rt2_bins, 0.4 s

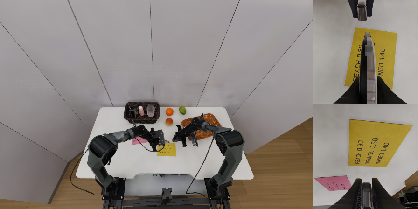R 271 -94 104, -13 57 -81, -99 -15 5, 12. L 249 15 115, 6 -53 -84, -99 -13 2, 15. Camera -123 22 972, 64 1 -77, 1 -100 -1

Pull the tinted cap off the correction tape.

0 127 127 127 128 129 129 255 128 127 128 128 129 129 255
